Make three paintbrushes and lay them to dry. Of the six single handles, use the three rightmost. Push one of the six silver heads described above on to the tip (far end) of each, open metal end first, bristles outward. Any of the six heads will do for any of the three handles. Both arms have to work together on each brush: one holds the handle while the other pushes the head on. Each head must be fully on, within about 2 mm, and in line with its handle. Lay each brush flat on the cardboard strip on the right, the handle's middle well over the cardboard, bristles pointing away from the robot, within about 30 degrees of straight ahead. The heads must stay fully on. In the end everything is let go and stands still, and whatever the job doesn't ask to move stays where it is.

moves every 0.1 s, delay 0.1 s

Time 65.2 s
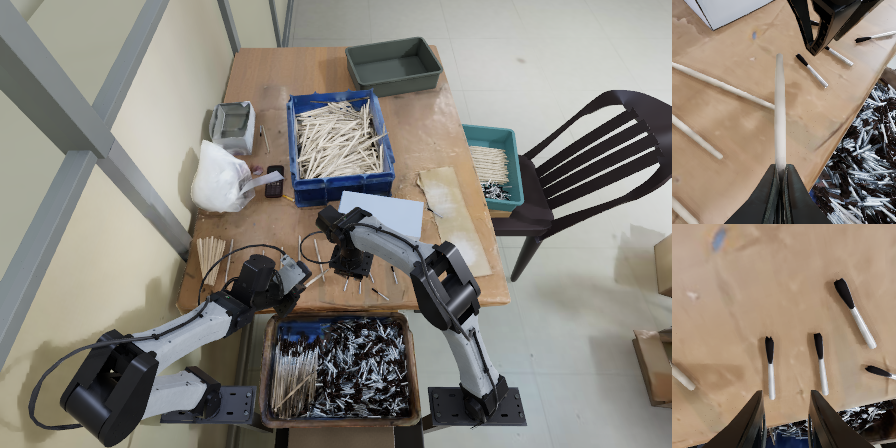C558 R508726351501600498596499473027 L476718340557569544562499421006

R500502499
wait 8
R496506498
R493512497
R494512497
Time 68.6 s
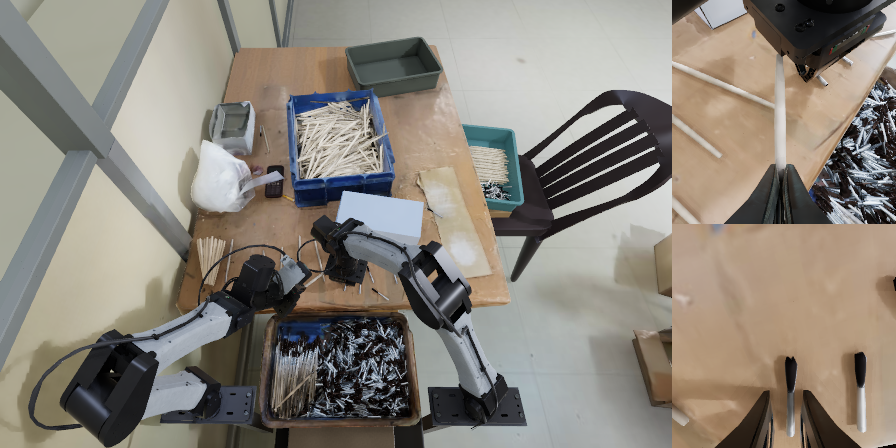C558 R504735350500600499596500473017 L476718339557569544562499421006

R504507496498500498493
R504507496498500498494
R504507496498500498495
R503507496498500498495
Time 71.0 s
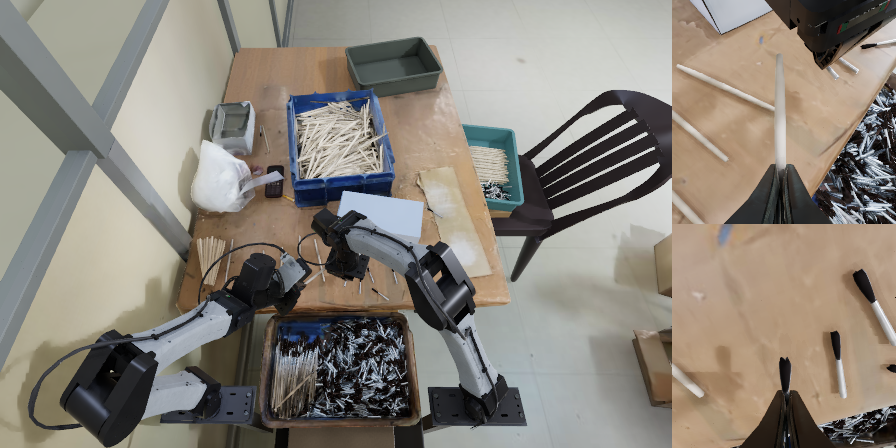C558 R505727351500600499594500467004 L477716341556568547564500423006

R505445518506524506500 L516480519504495497500
R506453520506526506500 L519482519503495497500
R510468523504526504500 L520487518502495497500
R513481524502526502500 L521488518502495497500
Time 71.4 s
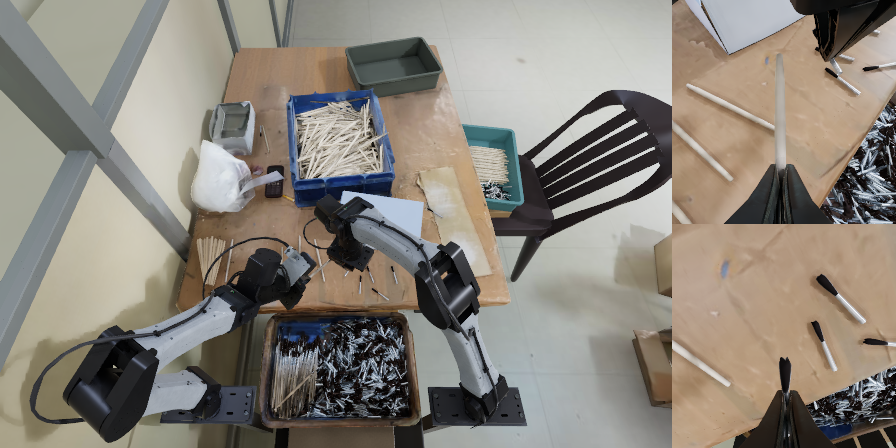C558 R507718354500600499585500448004 L480713344556567549566500425006

R515486530503527502500 L522493515502497498500
R518492532503527502500 L522497513502498498500
R512499522502520501500 L516504507501500499500
R505500512502512501500 L511509503500501500500
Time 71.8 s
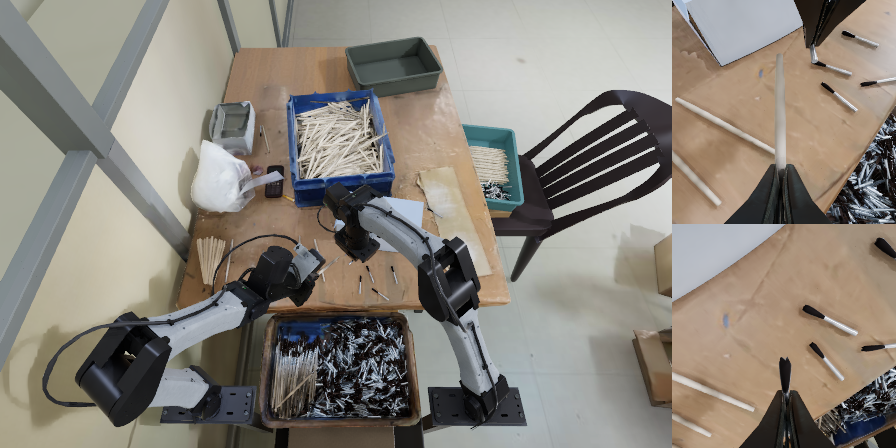C558 R511717360499600499570500428004 L485714346556567549567500425006

R499501506502506501500 L508510500500502501500
R498502503502503500500 L506512498
R498504501 L504513496499502501500
R499506499 L502514496499502502500
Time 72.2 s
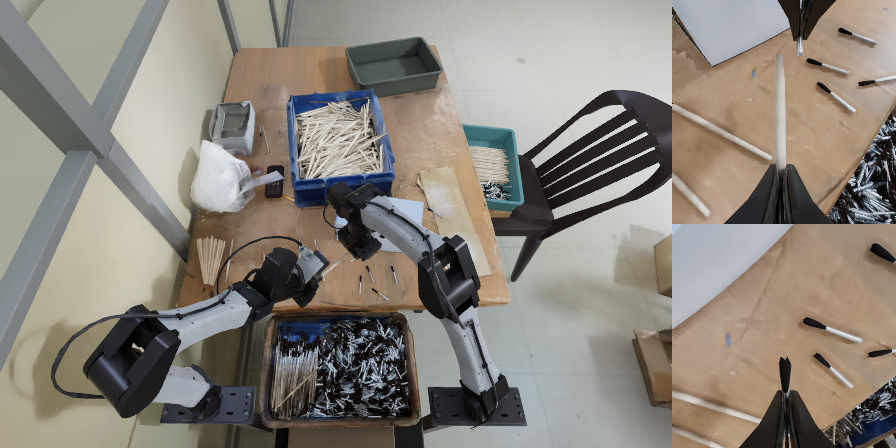C558 R512719362499600500564500423004 L487716346556567549566500424006

R499506499 L502514496499503502500
R500505499500501499500 L503512496499503502500
R500504499 L503512494499504502500
R499504499 L503512494499504501500
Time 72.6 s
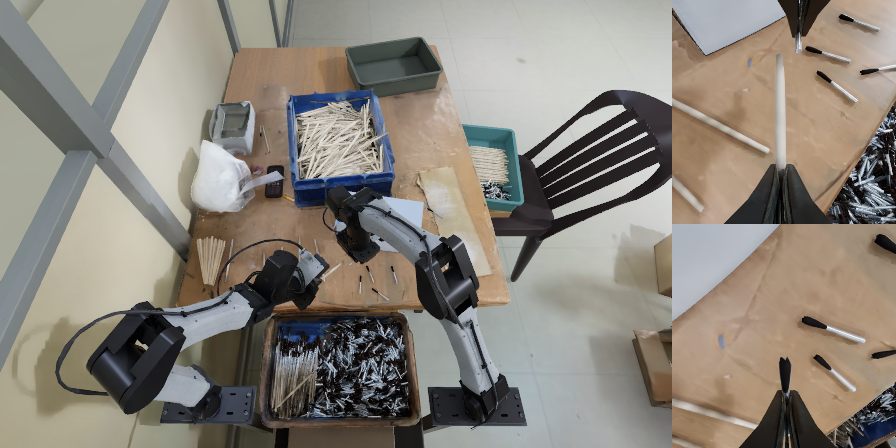C558 R511721361500600499563499423004 L487719345555568547565500424006

R499502500 L504510495499503501500
L504508497
R500498502 L504505498
R501498502 L504504498
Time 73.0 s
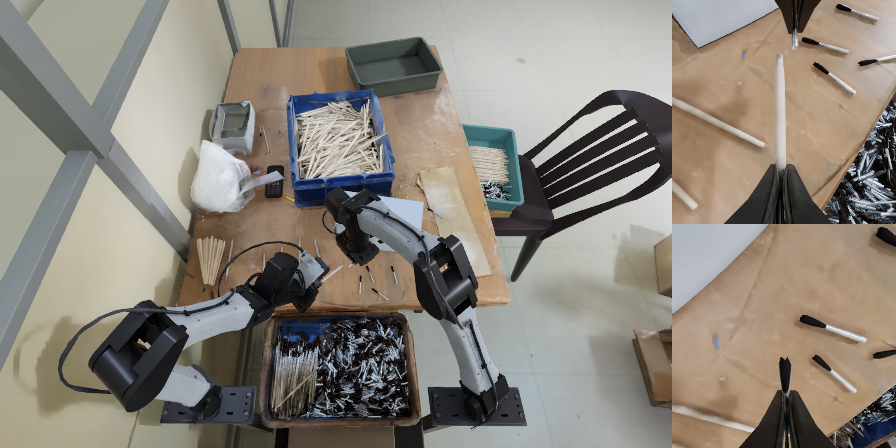C558 R511722360500600499563499422004 L487721344555569546564500423006

R501498502 L504504499
R501498502 L504504498
R501498502 L504504499
R501498502 L504504499
R501498502 L504504499
R501498502 L504504499
R501498502 L504504499
R501498502 L504502499
R501498502 L503500500
R501498502 L502499500
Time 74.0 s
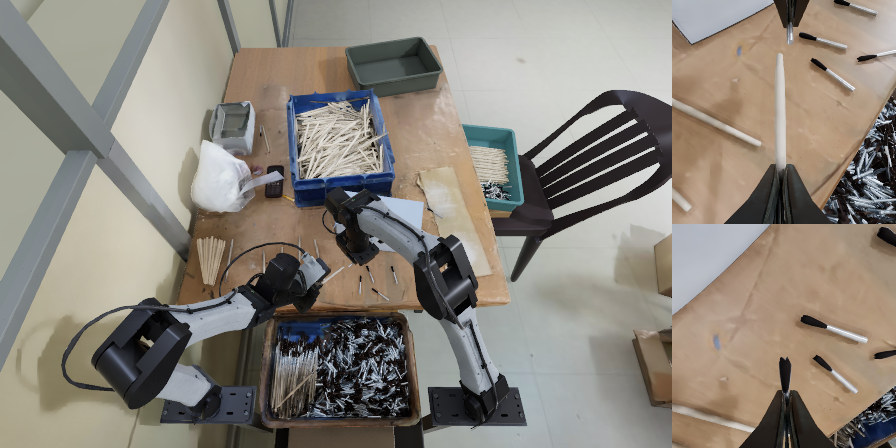C558 R511722361500600499563499422004 L487722343555570545563500422006

R501498501 L502499500
R500498501 L502499501
hold
R500498501
R500498501
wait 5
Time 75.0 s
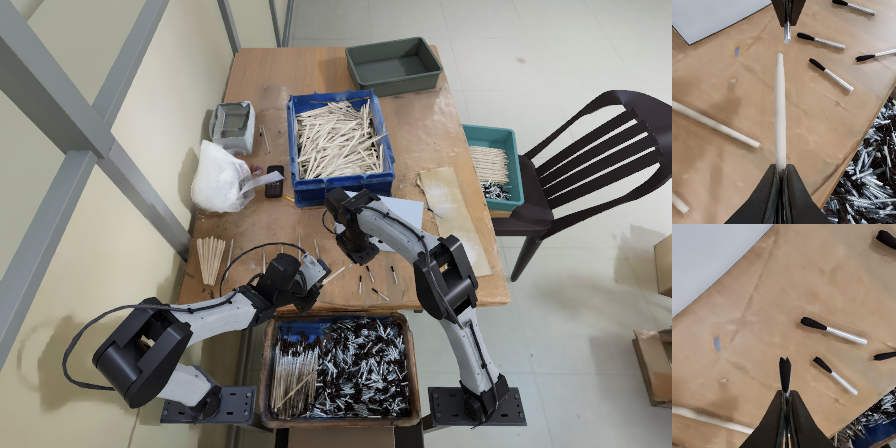C558 R511722361500600499563499422004 L487722343556570545563500422006

hold
R498499502 L500499500
R495499504502500501500 L500500500
R492498501
R489498498
R487499494
R485498493
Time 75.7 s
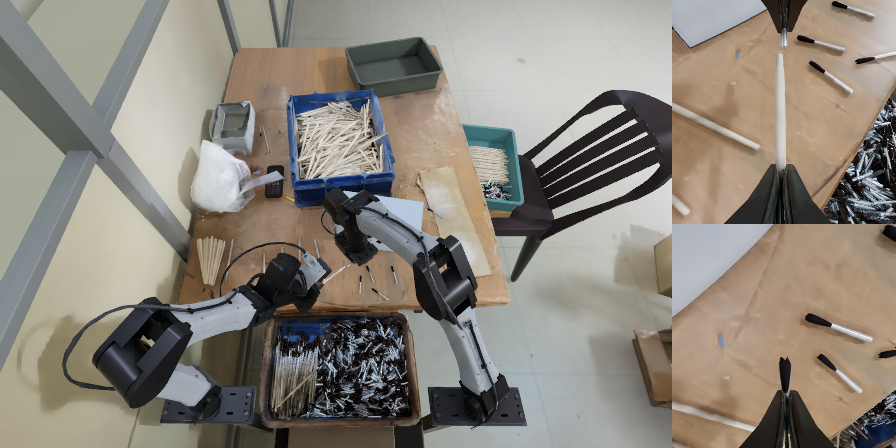C558 R510722360500600500563500422004 L488722344556569545563500422006

R486498493500500502500
R487499493
R488499494499500503500
R488499493498500504500
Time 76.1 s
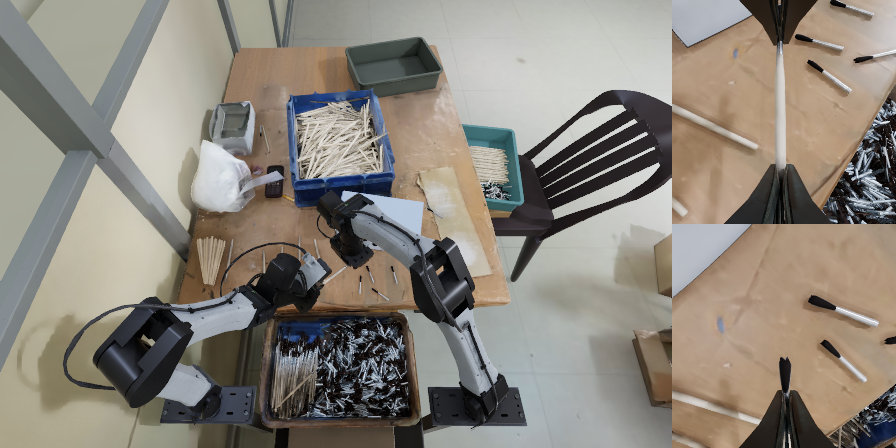C558 R507722359500600501563501422004 L488722343556570545562500422006

R486499491497500504500
R485499490497499505500
R483499489497499505500
R481499488496499506500
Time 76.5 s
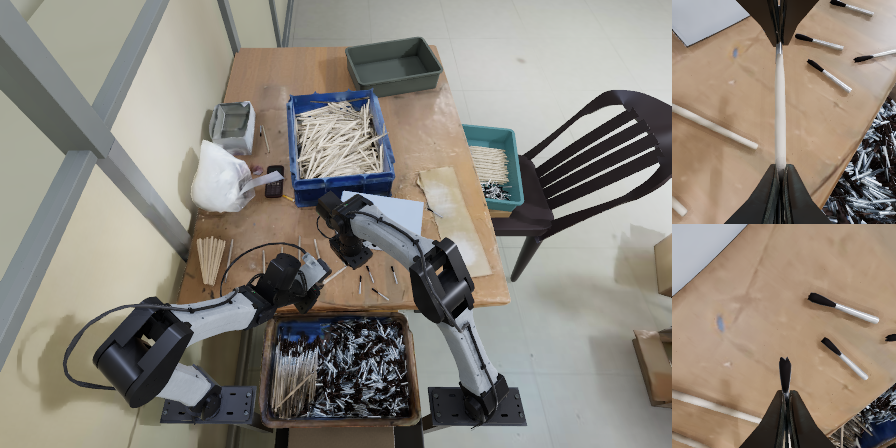C558 R507722359500600501562501422004 L488722343556570545562500422006

R480499487496499506500
R483499489496499506500
R483499489496498506500
R483499489496498506500
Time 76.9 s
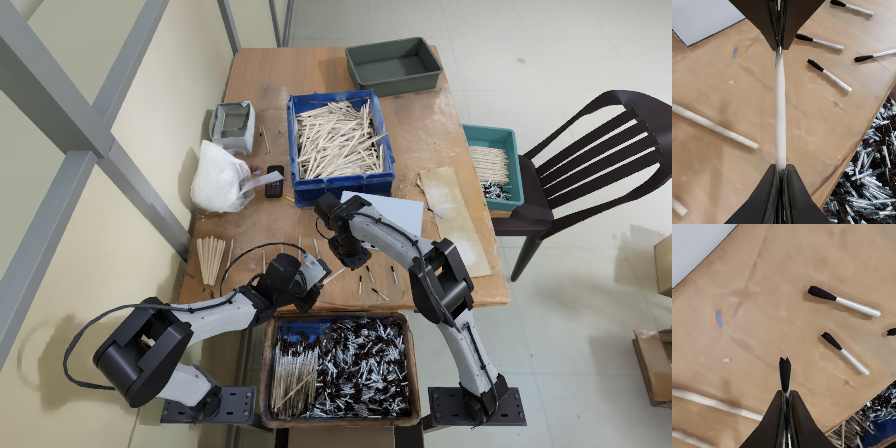C558 R506722358500600501562501421004 L488722343556570545562500422006

R483499489496498506500
R483498489496498506500
R483498489496498506500
R483499489496498506500
R483499489496498506500
R483499489496498506500
R483499489496498506500
R484499489496498506500
R484499490496498506500
R485499490496498506500
R485498490496498505500
R491498494497498502500 L501500501500500500520
R497499499499498499500 L501500501500500500520
